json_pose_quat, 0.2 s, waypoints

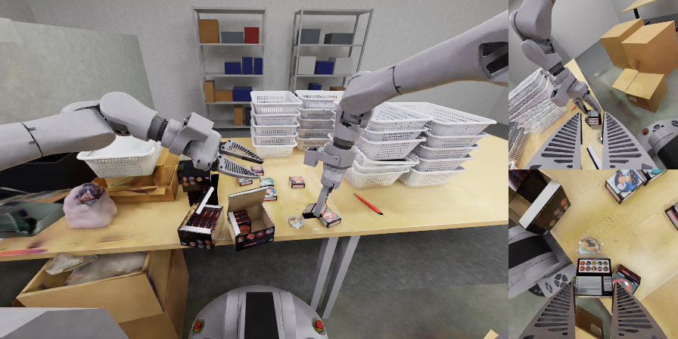R 312 -213 106, 4 8 -100, 85 -53 -1, 67. L 236 14 305, 7 -89 -45, -82 21 -53, 36. Base. Camera -238 24 581, 86 -1 -51, -1 -100 1
{"right": {"position": [0.312, -0.213, 0.106], "rotation": [0.025, -0.873, -0.485, -0.035], "gripper": 0.067}, "left": {"position": [0.236, 0.014, 0.305], "rotation": [0.219, 0.409, -0.745, 0.479], "gripper": 0.036}, "base": [0.000, 0.000, 0.000]}

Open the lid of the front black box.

{"right": {"position": [0.334, -0.208, 0.096], "rotation": [0.056, -0.871, -0.480, -0.089], "gripper": 0.061}}
